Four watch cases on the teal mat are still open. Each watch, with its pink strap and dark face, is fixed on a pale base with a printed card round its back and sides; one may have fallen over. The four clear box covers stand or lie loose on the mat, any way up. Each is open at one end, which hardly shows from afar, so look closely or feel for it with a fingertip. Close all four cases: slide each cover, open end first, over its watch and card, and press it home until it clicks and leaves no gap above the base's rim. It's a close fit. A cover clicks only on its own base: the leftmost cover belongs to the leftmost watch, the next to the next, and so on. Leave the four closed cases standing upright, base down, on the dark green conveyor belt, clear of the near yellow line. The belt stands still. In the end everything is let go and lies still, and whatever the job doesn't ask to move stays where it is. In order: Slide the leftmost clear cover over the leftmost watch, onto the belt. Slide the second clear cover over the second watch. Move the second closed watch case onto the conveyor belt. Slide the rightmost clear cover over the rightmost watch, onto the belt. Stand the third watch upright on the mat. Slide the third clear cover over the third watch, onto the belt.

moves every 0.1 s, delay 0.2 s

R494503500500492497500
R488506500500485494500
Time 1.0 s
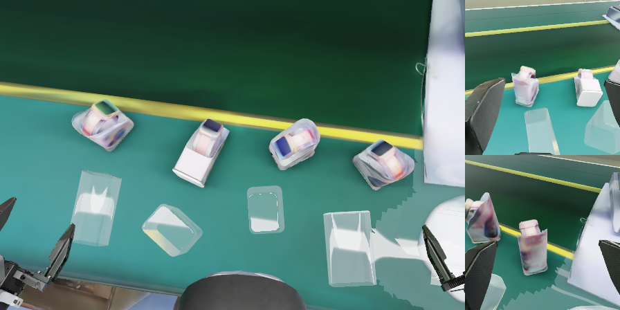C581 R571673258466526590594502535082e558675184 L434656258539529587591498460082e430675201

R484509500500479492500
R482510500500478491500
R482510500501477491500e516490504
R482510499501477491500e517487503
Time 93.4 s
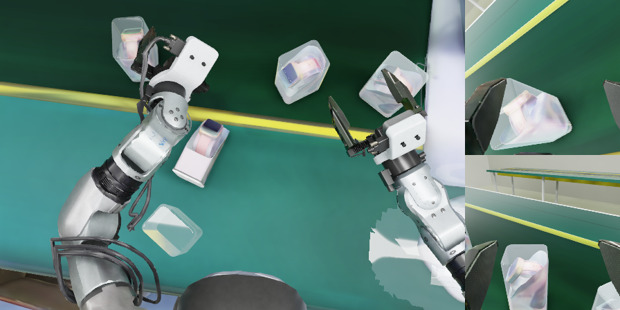C581 R539669304454500589589501546081e580656223 L472687326501552585578553467080e445665255

L524519478485499484500e507508499
L524515478486500485500e506507499
L523512479487501486500e506507499
L522509480488502487500e506506499
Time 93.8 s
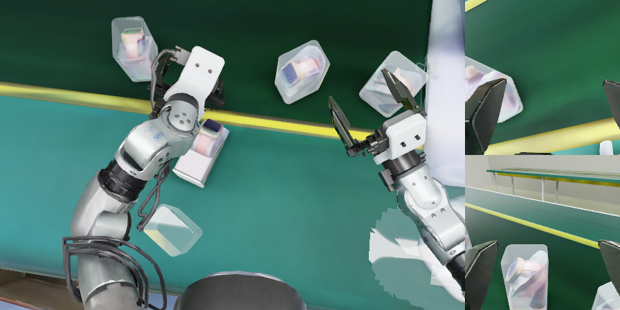C581 R539669304454500589589501546081e580656223 L479695318510567574588529462080e447668254

L521506482490502489500e506505499
L518504484491502491500e505504499
L517503486492502492500e504504500
L514502488494502494500e503503500
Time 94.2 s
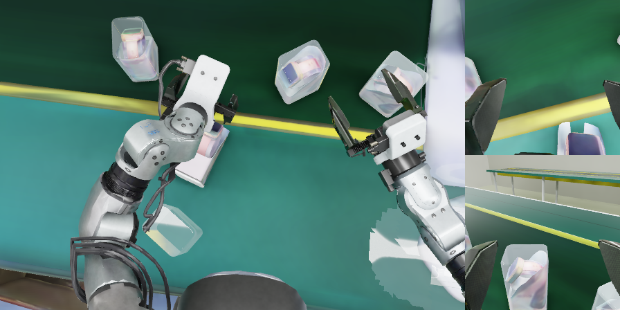C581 R539669304454500589589501546081e580656223 L485699312520575563591510459080e449670254

L511502491496502495500e502502499
L508501494498502497500e501502499
L506499496e501501500
L506498498
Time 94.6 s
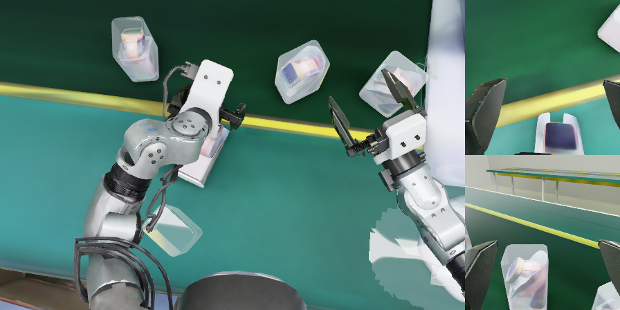C581 R539669304454500589589501546081e580656223 L488700308525578558591501458080e450672253

L505499498
L505499498
L504499499
L504499499
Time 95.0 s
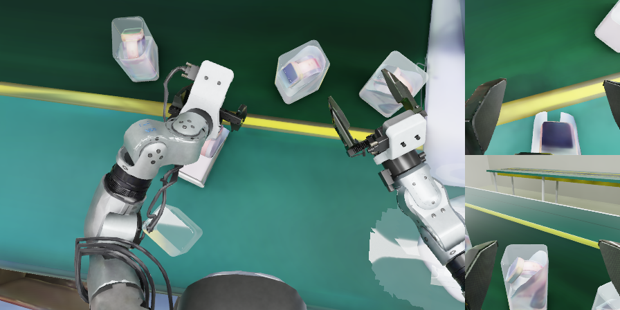C581 R539669304454500589589501546081e580656223 L489700308526578557591500458080e450672253

L503500499
L502499500
L501499500
hold
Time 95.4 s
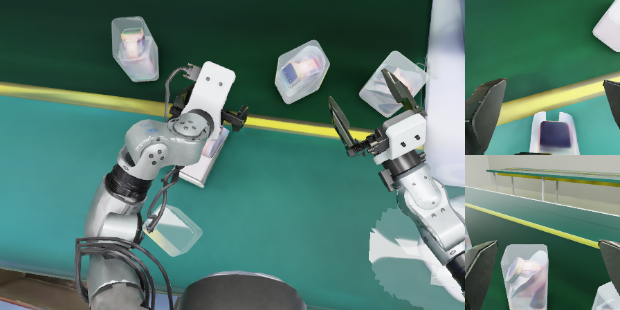C581 R539669304454500589589501546081e580656223 L489700308526578557591500457080e450672253

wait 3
L499504496496500502500
L499509493492500503500
L497514489489501505500
L496516488489500505500
L495516488489501506500
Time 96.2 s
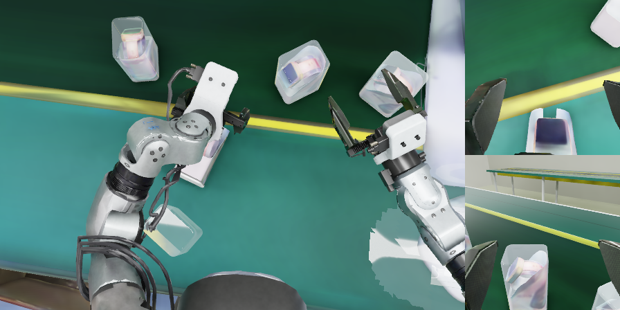C581 R539669304454500589589501546081e580656223 L490701306526581553590500457080e451671254

L496515489489501505500e499492504
L495514490490500505500e498491505
L495514490491500505500
L497513491492500504500
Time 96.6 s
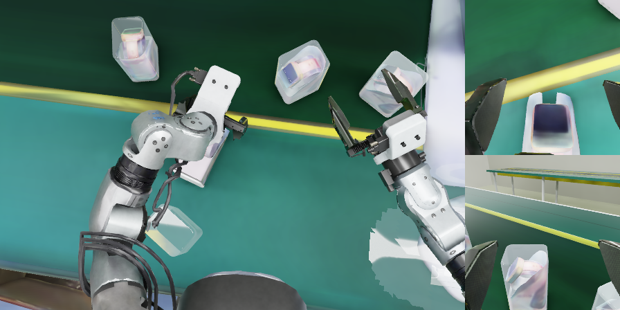C581 R539669304454500589589501546081e580656223 L489706303521588543590500456080e452670255

L495511493492500504500
L496510493492500503500
L496509493493500503500
L497508494494500503500
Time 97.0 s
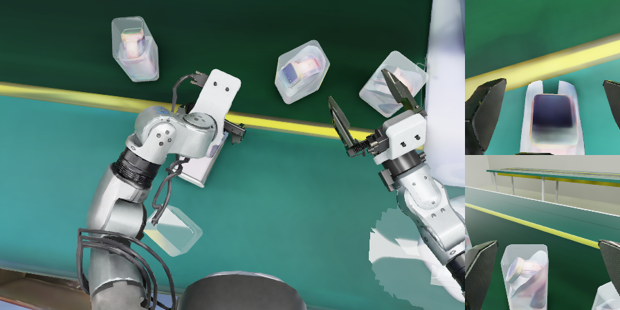C581 R539669304454500589589501546081e580656223 L487710300517592535590500456080e453668256

L498507495494501503500
L497506495495500503500
L497506495495500503500
L497506496496500502500
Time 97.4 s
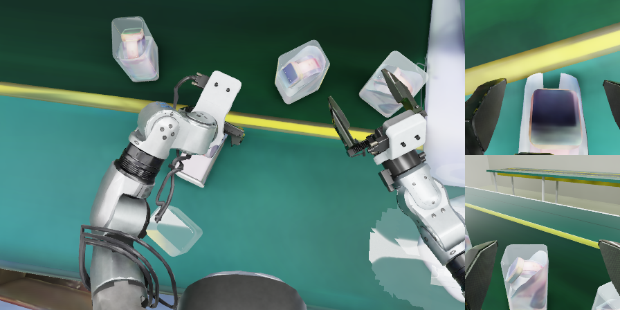C581 R539669304454500589589501546081e580656223 L487712299514595528590500456080e454667257

L497506496496501502500
L497504498497500502500
L497503498498500502500
L497504497498500502500
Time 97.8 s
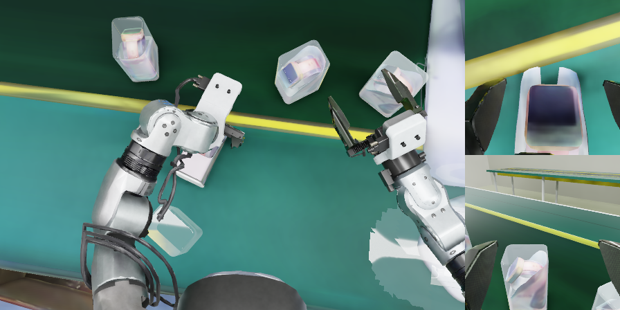C581 R539669304454500589589501546081e580656223 L486714297513596524590499456080e455667258

L497504497498500502500e498496502
L496505497497500503500e499495502
L498505497497500502500
L499505496497500501500
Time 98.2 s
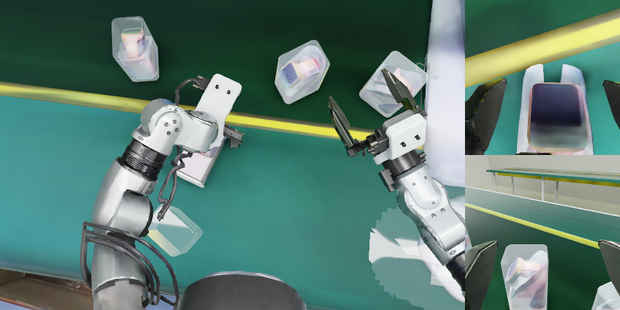C581 R539669304454500589589501546081e580656223 L485714297511597522590500455080e455666258

L499505497497500501500
L498505497497500501500
L498504498498500502500
L497502498499500502460
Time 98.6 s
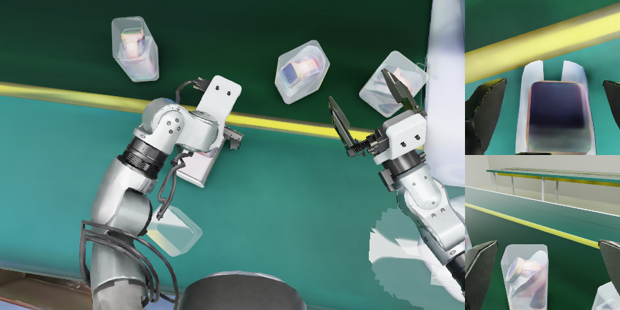C581 R539669304454500589589501546081e580656223 L485716295510598519590499455080e455666258

L498501499499500502460
L497501500500500501465
L498501500500500501484
L498501500500500501485
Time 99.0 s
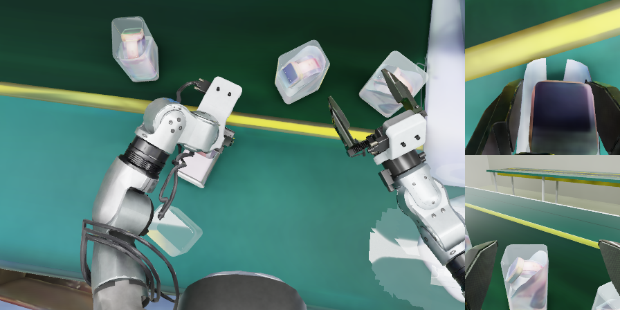C581 R539669304454500589589501546081e580656223 L485716295509598518590500455049e456665259

L498501500499500501485
L499501499499500501485
hold
hold
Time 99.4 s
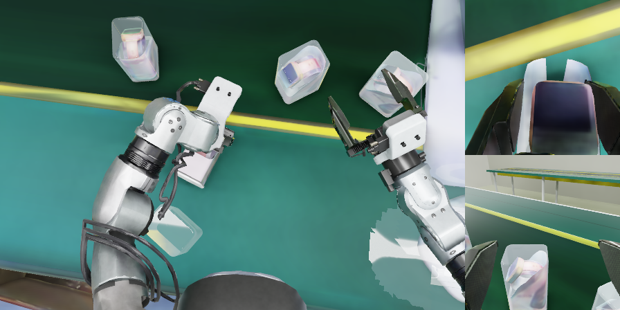C581 R539669304454500589589501546081e580656223 L485716295509598517590499455048e456665259

hold
hold
L501493504504500498490
L503485509507500497490
L506481511510500494490
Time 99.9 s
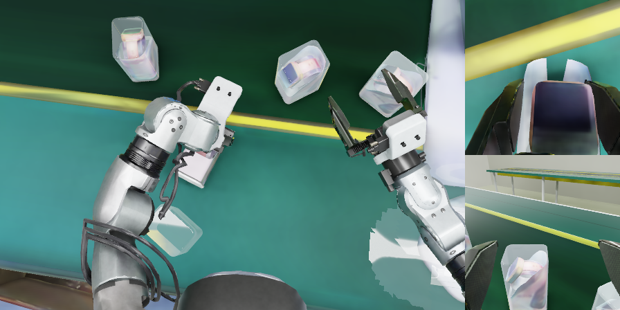C581 R539669304454500589589501546081e580656223 L485716295508598518589501455048e456665259

L509480511511500493490
L506480511513499492490
L506479511514500491490
L502476511516500489490
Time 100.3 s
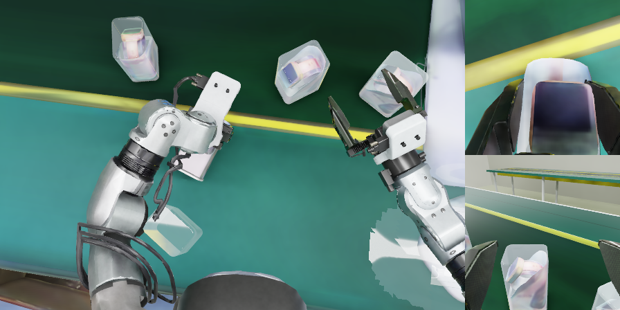C581 R539669304454500589589501546081e580656223 L485712298512595528589502455048e453666258

L499473511519501488490
L494472510521501488490
L492470509522501487490
L490470508523501487490
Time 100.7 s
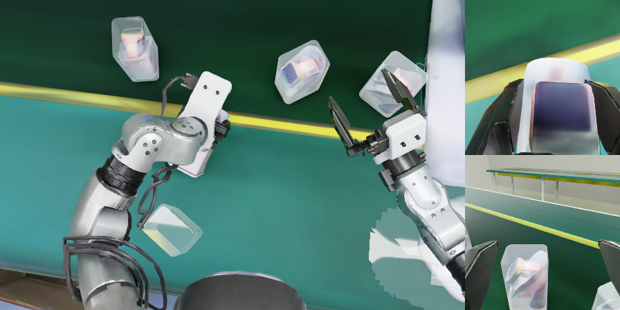C581 R539669304454500589589501546081e580656223 L484706300522587543589500455048e446668253

L488471507524501486490
L488472506525501486490
L487472506525501486490
L488472506524501488490
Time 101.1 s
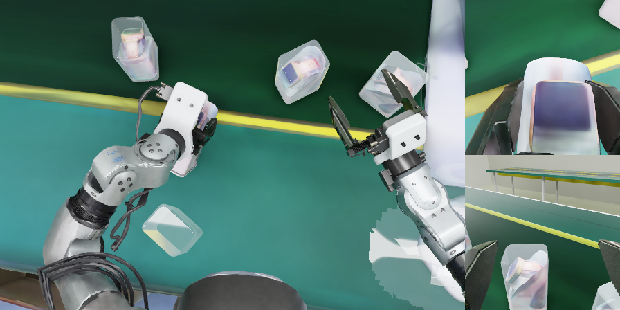C581 R539669304454500589589501546081e580656223 L480700301534572561588498453048e436671243

L487474506523501489490
L490477505519501491490
L488479504519501492490
L488479502519501491490
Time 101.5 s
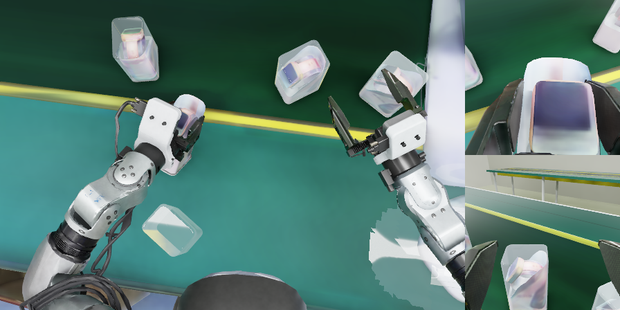C581 R539669304454500589589501546081e580656223 L476695301543552574588495452048e430673231

L487482501518500493490
L486481501518500493490
L486482499518501493490
L485484497517501493490
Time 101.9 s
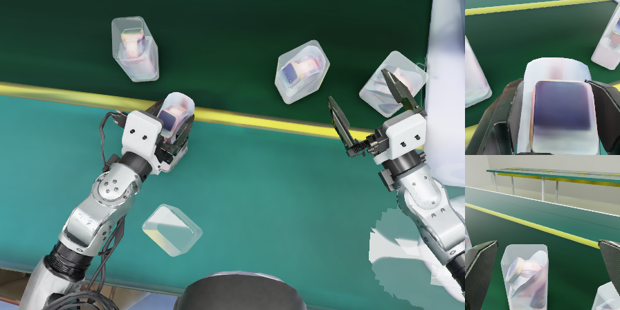C581 R539669304454500589589501546081e580656223 L472691301548534581587495451048e428674223

L485484496518501493490
L485485495518501493490
L485487494517500494490
L485488493516500495490
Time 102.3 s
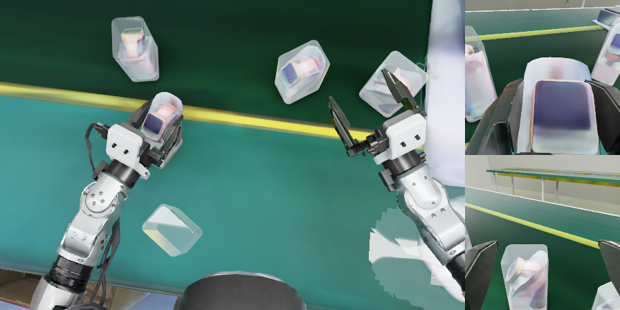C581 R539669304454500589589501546081e580656223 L468688300551515585586495449048e429677217

L486490492515500495490
L487492492514500495490
L489494493511500497490
L491499493509500498490
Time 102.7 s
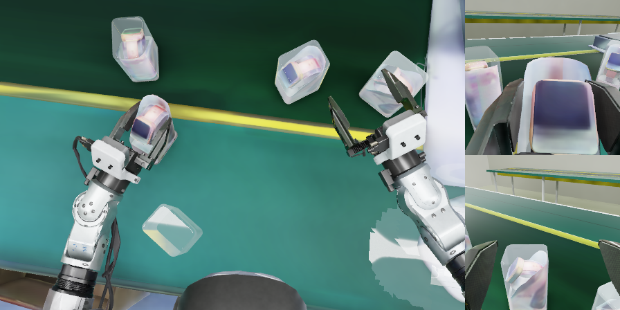C581 R539669304454500589589501546081e580656223 L464685299551496586586496448048e433681213

L493502494507501499490
L494505494506500499490
L494503495506500499490
L495503495506500499490
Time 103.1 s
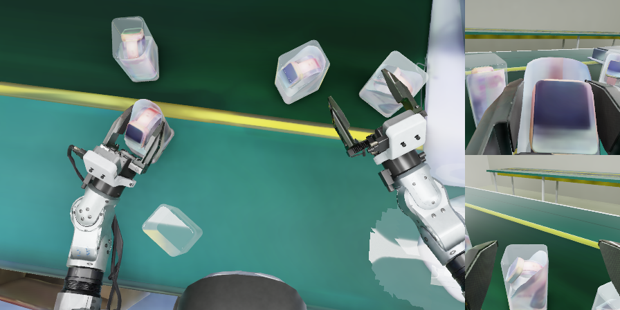C581 R539669304454500589589501546081e580656223 L461686297551486585585497448048e436683212

L496503496505500500490
L498503497503500501490
L499503497
L500503497
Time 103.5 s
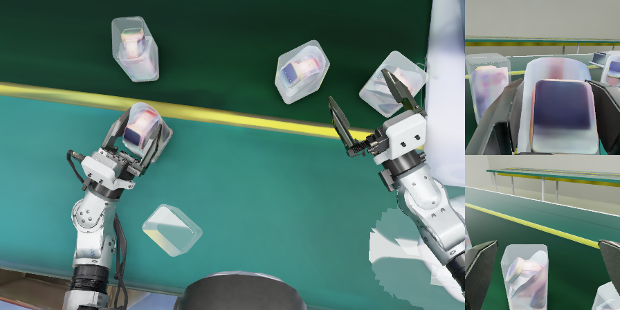C581 R539669304454500589589501546081e580656223 L460687297550481584586498448048e438685213

L500503497
L500503497
L501503497
L501503497
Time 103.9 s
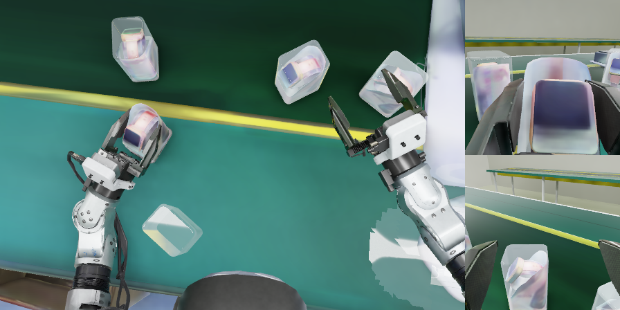C581 R539669304454500589589501546081e580656223 L459689297550481585586498449048e439686213

L501503497
L501503497
L501503497
L502503497
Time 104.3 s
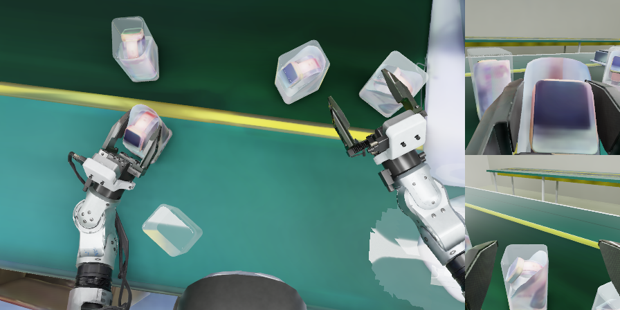C581 R539669304454500589589501546081e580656223 L459690297550481585586499449048e439686214

L502504497
L502503497
L501501497
L501500497
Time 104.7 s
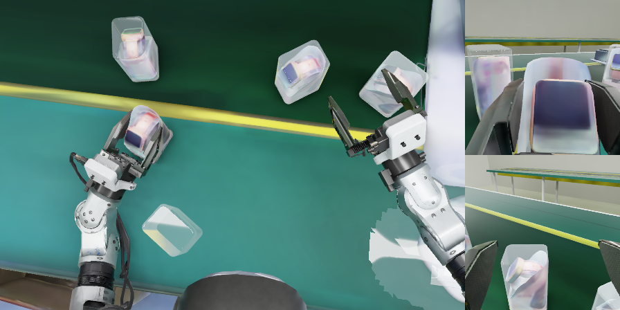C581 R539669304454500589589501546081e580656223 L459692297550481585586499449048e440687214

L502499497
L501499497
L502499497
L501499497
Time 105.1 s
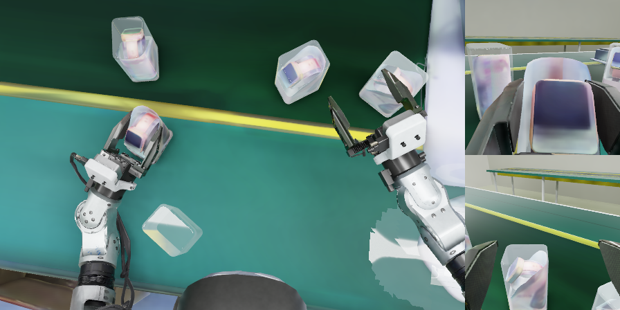C581 R539669304454500589589501546081e580656223 L459692297550481585586499449048e440687214

L501500498
hold
hold
hold
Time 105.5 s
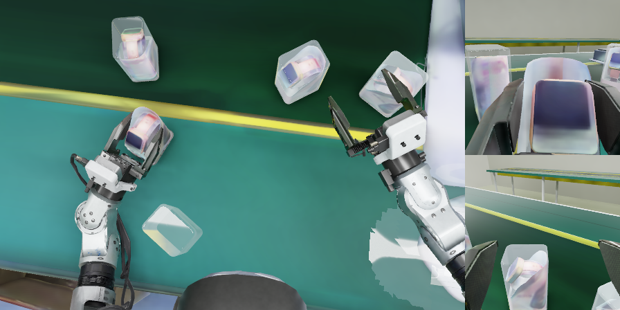C581 R539669304454500589589501546081e580656223 L460692296551480584586499448048e440687214

hold
L500501500
L500503500
L499505500
L499506500
L500503501500500499534
L501500501500500499534
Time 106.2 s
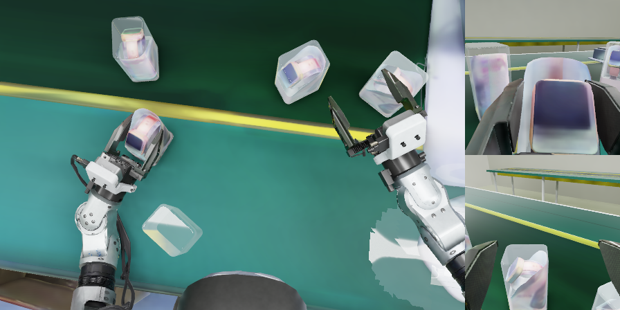C581 R539669304454500589589501546081e580656223 L459693296551481584585500448048e441687214

L501501502500500499526
L500501501499500500507
hold
hold
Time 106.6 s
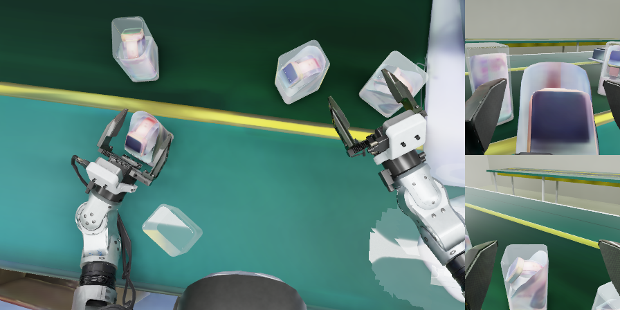C581 R539669304454500589589501546081e580656223 L460693296551480584585500448080e441687214

hold
hold
hold
hold
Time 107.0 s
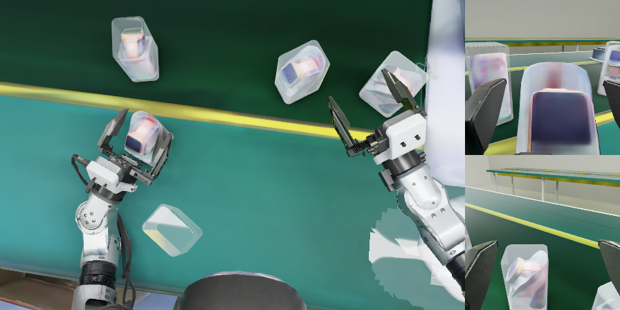C581 R539669304454500589589501546081e580656223 L460693296551480584585500448080e441687214

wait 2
L498496495
L495491491
L493487488
L491483488
L490482487
L489481487
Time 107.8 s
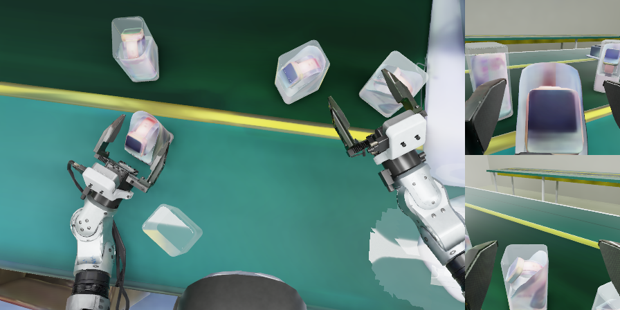C581 R539669304454500589589501546081e580656223 L459691292552483583585500447080e438685211

L488478485
L487477483
L482472480
L478469479501498499500
